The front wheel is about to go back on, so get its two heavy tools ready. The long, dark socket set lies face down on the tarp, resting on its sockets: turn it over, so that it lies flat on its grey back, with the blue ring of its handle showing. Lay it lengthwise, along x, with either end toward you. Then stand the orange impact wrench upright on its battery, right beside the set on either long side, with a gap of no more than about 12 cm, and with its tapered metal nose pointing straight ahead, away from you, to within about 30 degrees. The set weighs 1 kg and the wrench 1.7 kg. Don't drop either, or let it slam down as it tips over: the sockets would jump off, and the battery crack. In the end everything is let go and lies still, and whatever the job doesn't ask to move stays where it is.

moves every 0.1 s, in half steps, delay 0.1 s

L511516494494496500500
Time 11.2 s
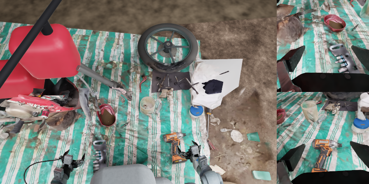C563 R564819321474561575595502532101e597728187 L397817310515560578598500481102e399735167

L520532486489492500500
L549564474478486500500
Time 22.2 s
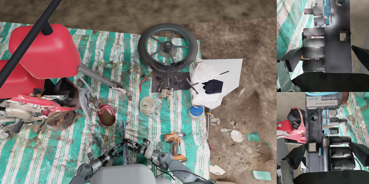C563 R466832324408512537502596473094e583767243 L474831320583510555495404527102e392763210

R500498504 L496502500
R499498504 L496502500
L477502498
L460502498
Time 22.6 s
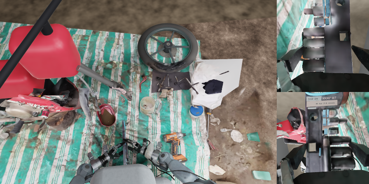C563 R465832324408512537502596473094e583767243 L473831320583510554494404526102e391762210

R510504502503498493490 L416504496500500504500e440464518
R518510498504498484490e528484511 L384506496503500510500e422450524
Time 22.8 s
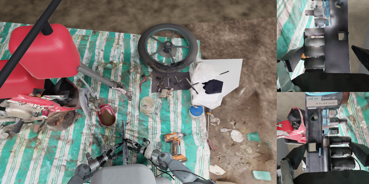C563 R465832324408512536502596473094e584767243 L469830319583509554494404526102e389761211

R538522495508496469490e548470508 L365512500508500529500
R531498497512492464490 L378528490510502542500
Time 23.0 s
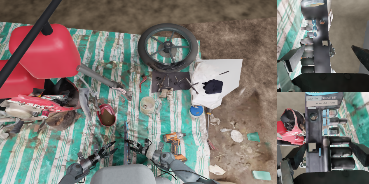C563 R473841323411527536519595474094e589764243 L453829321582513556501402522102e379754212

R529488496516490457490 L397520489510504540500e436434505
R537496493517490451490 L413516492509504533500e444440511
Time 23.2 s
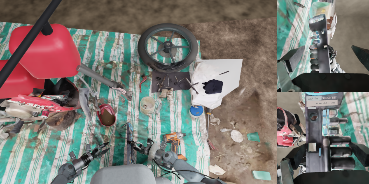C563 R476843323414538535532592478094e593761244 L444829321580520556511402518102e374749213

R542502490516490448490 L447518486504504523500
R537502488516488448490 L468520490502502516500
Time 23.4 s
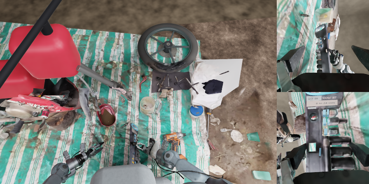C563 R484847322424555534552584483094e598757244 L436829322579525556521403514102e369744214

R534502489516488448490 L485520488498502510500
R535504492516488446490e503498499 L489518489495500507500e488486510
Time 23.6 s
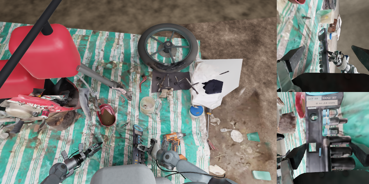C563 R492851320440572534574566490094e601754244 L434829321578527556524404513102e368742214

R536506497516488446490e490510498 L494518489e487486512
R534510494516490448490 L499520487
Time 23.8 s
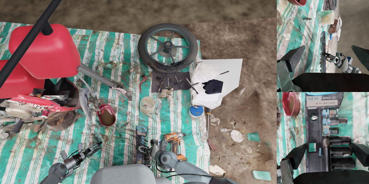C563 R498854320452580536585553495094e601754244 L433829322578527557524404513102e367741214

R533514491514488447490 L498518489
R535518492514488446490 L495518490
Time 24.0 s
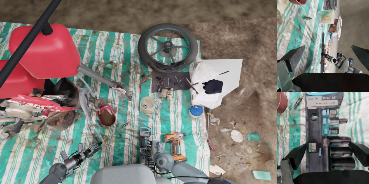C563 R506858318474588539596528502094e598757245 L434830321578528556525404514102e366740215

R527524497513490454490 L497514492
R521532495510492463490 L496510494
